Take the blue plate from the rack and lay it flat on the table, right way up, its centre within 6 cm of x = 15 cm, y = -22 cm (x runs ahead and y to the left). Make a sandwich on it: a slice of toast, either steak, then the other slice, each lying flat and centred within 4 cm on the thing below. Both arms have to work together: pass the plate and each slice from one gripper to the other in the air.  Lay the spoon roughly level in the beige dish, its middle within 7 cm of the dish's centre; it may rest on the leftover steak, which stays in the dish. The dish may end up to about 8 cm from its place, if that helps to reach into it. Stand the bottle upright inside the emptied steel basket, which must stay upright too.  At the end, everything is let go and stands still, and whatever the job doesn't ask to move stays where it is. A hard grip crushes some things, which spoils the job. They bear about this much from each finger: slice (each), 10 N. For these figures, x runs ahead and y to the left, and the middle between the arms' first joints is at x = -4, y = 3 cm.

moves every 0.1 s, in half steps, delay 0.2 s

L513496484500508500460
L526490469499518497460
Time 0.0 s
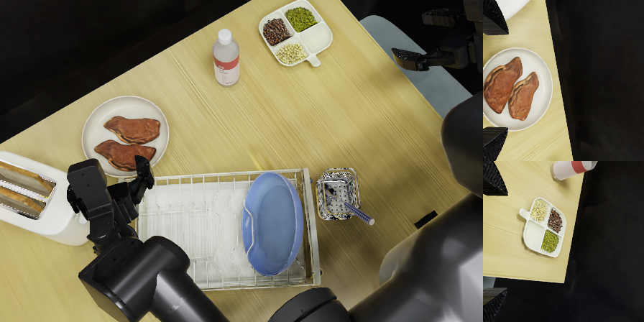C573 R585713388440559554565498576105e652663274 L432717315475560576595498532105e511674212

L543484439497530496460e476470411
L557476422497538496460e474456391
L564480405497542498466
L569480406497544496477
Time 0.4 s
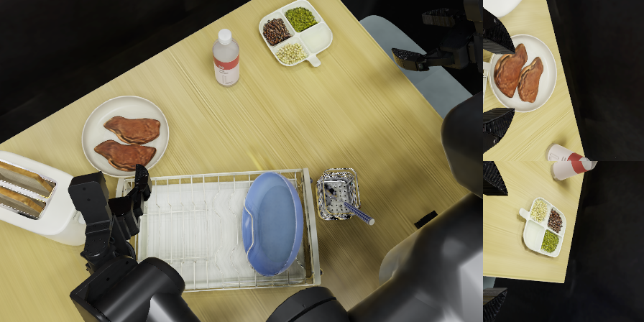C573 R585713388440559554565498576105e652663274 L441713305494561579599495512058e508669200

L572484407496544495489
L577486412496544495500
L585492417496546495500
L589496419497546496500
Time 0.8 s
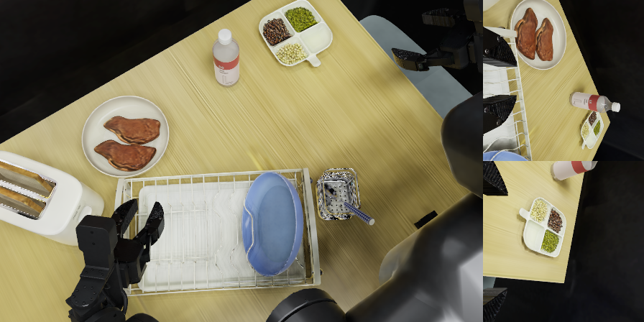C573 R585713388440559554565498576105e652663274 L458709287523561576597492478036e507659183

L593502424497544494500
L596506427497542494500
L601508435497542496500
L606514438496542495500
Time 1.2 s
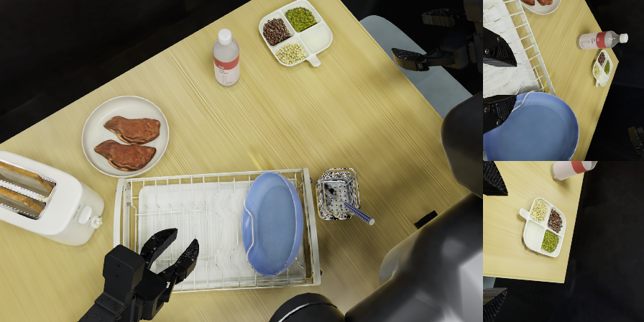C573 R585713388440559554565498576105e652663274 L477708272548561563584488447036e507650174

L606512442497542494500
L599512445497540494500
L576510458498532495500
L558506470499522497500
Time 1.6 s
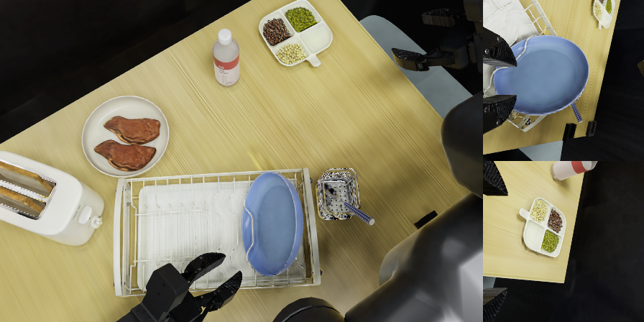C573 R585713388440559554565498576105e652663274 L498711260567560544564485425036e508645169

L528504483498510499500
L511500492e491490495
Le490492497
hold
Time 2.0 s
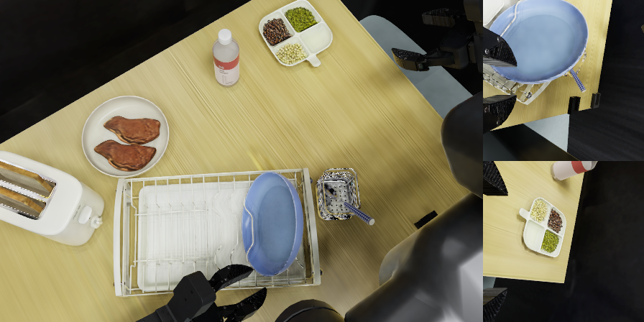C573 R585713388440559554565498576105e652663274 L505711256571559537556483419036e507643168

hold
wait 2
L518510508
L536522518
L549530523
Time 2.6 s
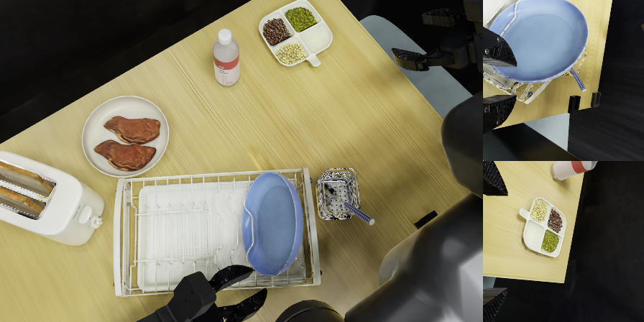C573 R585713388440559554565498576105e652663274 L506712257571560537556483419036e507643168

L553534525501500498500
L546532524
L538528519
L531526518
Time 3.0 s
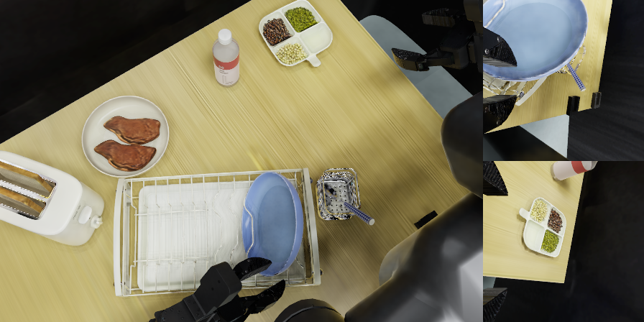C573 R585713388440559554565498576105e652663274 L516719261572559537556483419036e509646169

L530526517
L517514510501500498464
L505504503501500498464
L497502501500500500475
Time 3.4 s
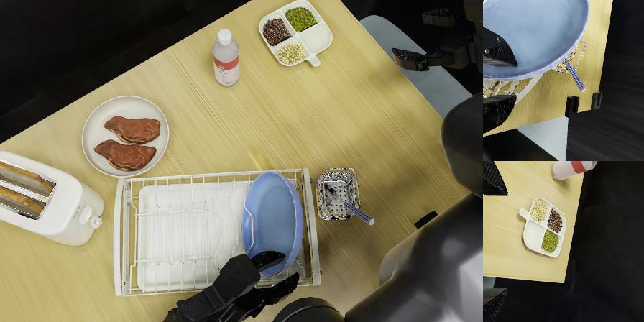C573 R585713388440559554565498576105e652663274 L522723264572559537556483419025e511648171

L500500500500500500494
L500502500498500499495
L500502500498500499495
L501502498498500499495
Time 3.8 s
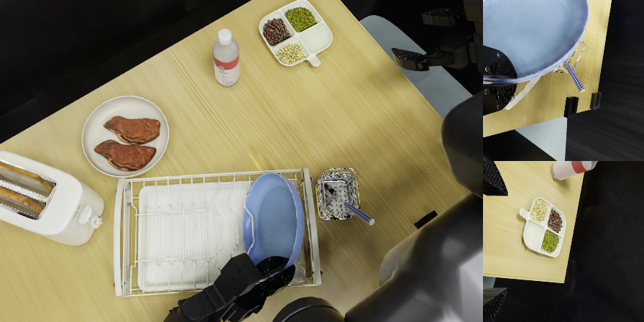C573 R585713388440559554565498576105e652663274 L522723264572558537556483419005e511649171

hold
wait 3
L495496497499500493495
L488492498501500487495
L482490499503500483495
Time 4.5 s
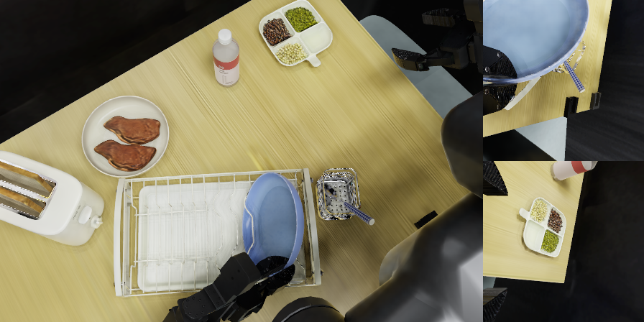C573 R585713388440559554565498576105e652663275 L522723264574557537555481419005e510649172

Re527486513 L478488502502500480495
Re532482516 L477486501502500480495
R502504497 L478486502504500481495
L477486503504500481495
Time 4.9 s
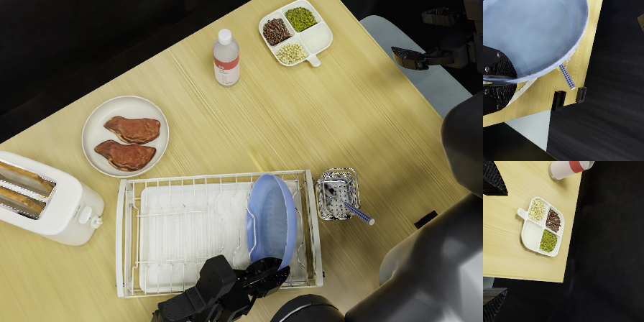C573 R585713388440559554566498576105e654662275 L519720263581545537552473419005e507652175

L479486504504500481495
Re524486514 L479488504504500481495e459502516
Re528484516 L477490503504500481495e452500517
L477494501504500481495
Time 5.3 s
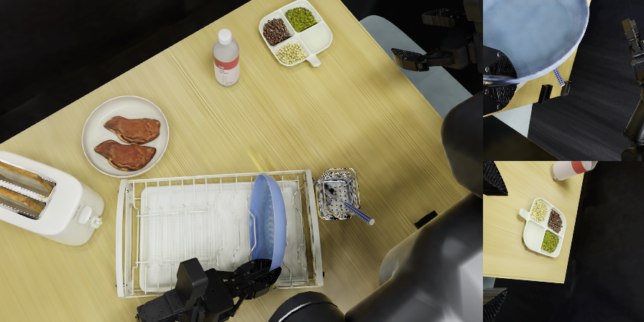C573 R585713388439558554566498575105e656661276 L515718263587531538548467419005e503655179

L479492504504500481495
L480490507504500481495e466506524
L480490507505500480495e459502525
Re517490510 L487488502503500483495
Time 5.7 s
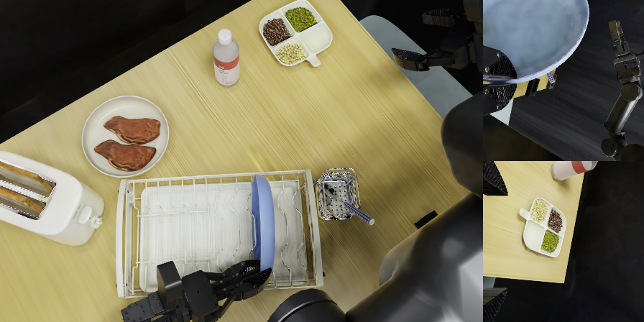C573 R585713388440559554565498576105e658660277 L511716263591517538542461418005e496656183

Re517490510 L499482506503500486495
L504476505502500492495
L506472506e468470484
L503454504e456450473
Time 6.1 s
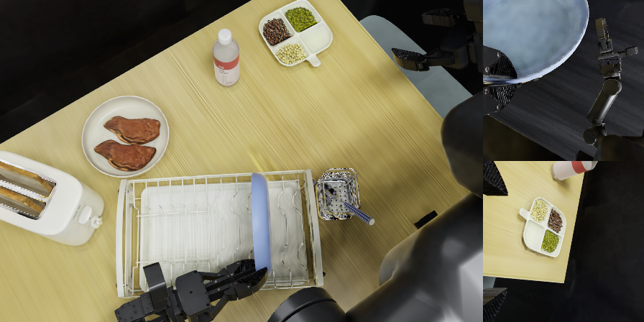C573 R585713388440559554565498576105e660659278 L511714263592507538537457418005e491654184

L503442499
L503424502
L499414502
L502416513506504510495
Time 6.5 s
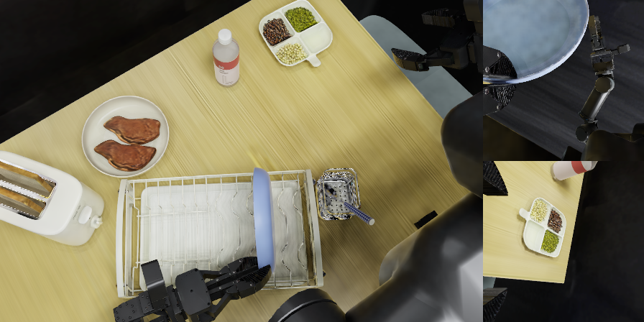C573 R585713388440559554565498576105e660659279 L511703263592507538537456418005e485646180

Re510494506 L505420524509506517495e460434482
Re510494506 L509446542514512528495e457456503
L515476554517518539495
L517494564521518544495
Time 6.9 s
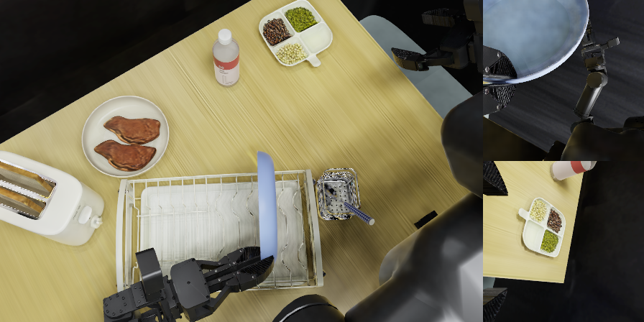C573 R585713388440559554566498576105e661658279 L512690267592517535538464415005e478636177

L516506566521520544495
R496494491493504501460 L518512567520520543495
R490490481485508498460 L516510571521520544495
R481472473476516498460 L517508569521520544495
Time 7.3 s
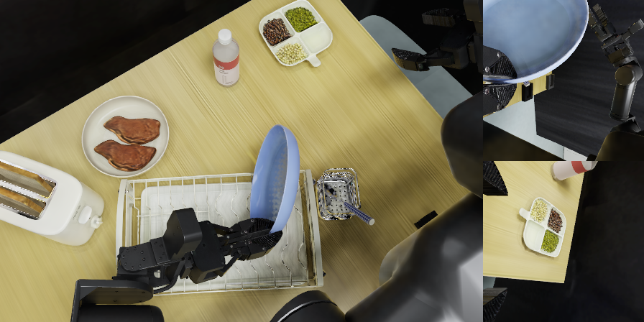C573 R585714386440561553566500575102e660659280 L515693280587543526534487407005e471636183

R472462464469520499460 L518508570522518542495
R466452463468522500470 L520508571523518540495
R468452464466524499480 L522508572521520541495
R464450466466524499491e455530594 L522508572521520541495
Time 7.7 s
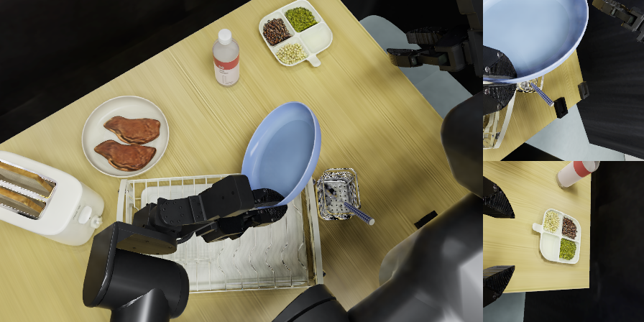C573 R581711377449575543576515563049e652664283 L517698292572566522522508403005e468642194

R470450472467524498500 L524506573521520541495
R482458451453530494500e572460604 L524508568521520541495
R480446434439536494500e592444611 L525506571521522539495
R486448414425540490500e592436613 L524508568519522540495
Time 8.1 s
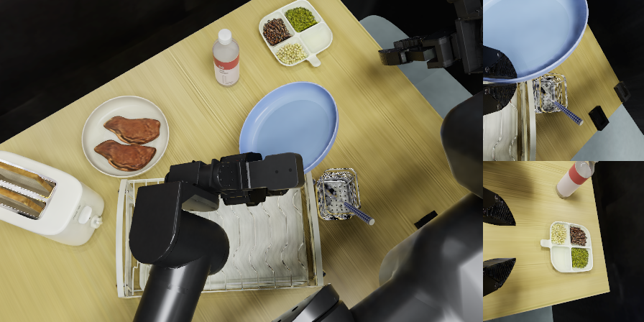C573 R572704372452579538581524553040e645669293 L520703306550584523504524403005e469651207

R497458395412544485500e579436608 L521512569521520541495
R504474386406540480500e575428608 L523512566519520540495
R504484386411534478500e569420607 L522512563517520539495
R502490414440522480500e546434581 L520508550514516528495
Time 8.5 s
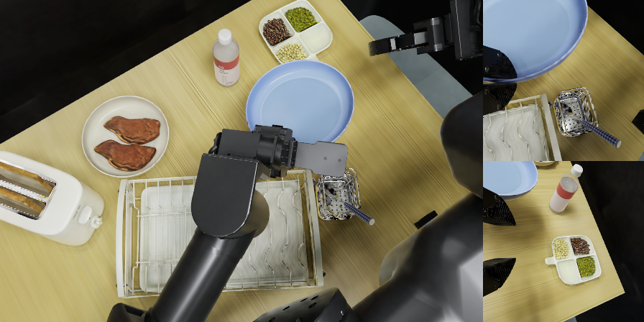C573 R566694363455587521588540525040e655662306 L523707319525593528481533408005e472658222

R497490448467512489500e525456553 L514506536511512522495
R496494479489502496500 L506500522507506513495
R498498495 L508494511
L501492507
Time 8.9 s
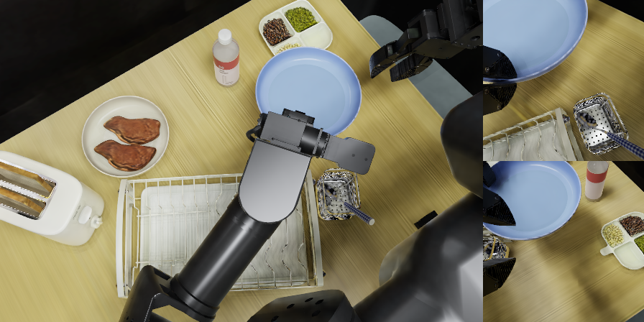C573 R565692352464593499593536503040e662653318 L525709326512594533468535412005e475662231

L502492505
L502492505
L502492505
L502492505
L500494504
L501496503
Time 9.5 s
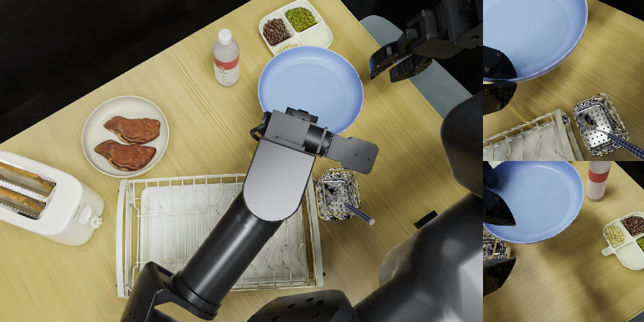C573 R565692351464593499593536504040e662652319 L525709326512594533468535412005e475662232

hold
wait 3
R493518501
R486536501497500501500
R480548498e503484523
